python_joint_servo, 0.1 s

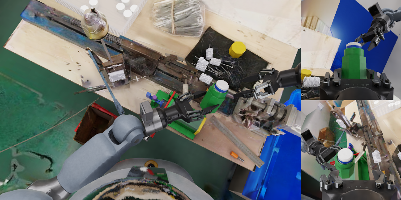R joints -106 -21 46 93 80 -17 -62, 385 -269 280, -3 74 -67, 78 -41 -48, 79. L joints 63 -70 12 -107 -31 10 18, 355 -195 240, 42 -91 -4, -85 -40 35, 58. Camera 116 -6 1044, 27 2 -96, 7 -100 0
right.servo_j([-1.842, -0.368, 0.807, 1.618, 1.389, -0.292, -1.080])
right.gripper.move(0.079)
left.servo_j([1.094, -1.226, 0.214, -1.869, -0.533, 0.168, 0.317])
left.gripper.move(0.058)

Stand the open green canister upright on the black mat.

right.servo_j([-1.829, -0.341, 0.812, 1.635, 1.370, -0.292, -1.105])
right.gripper.move(0.080)
left.gripper.move(0.047)
